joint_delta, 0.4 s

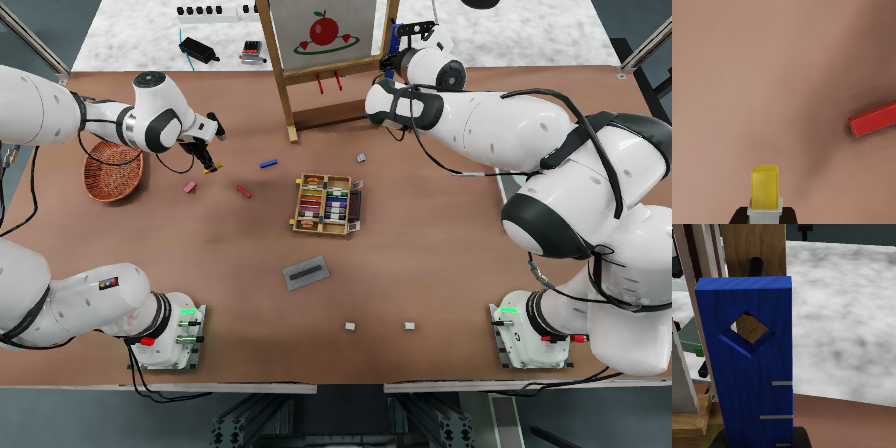R joints 69 36 -38 -104 57 191 -24, 719 -147 298, 84 18 -51, 21 -98 0, 30. L joints 21 10 -30 -140 10 147 41, 477 446 91, -2 0 -100, -86 -51 2, 17. Camera -58 18 928, 36 1 -93, 0 -100 -1

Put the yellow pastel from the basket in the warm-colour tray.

R498510498511501499502470 L456511475512518505480484
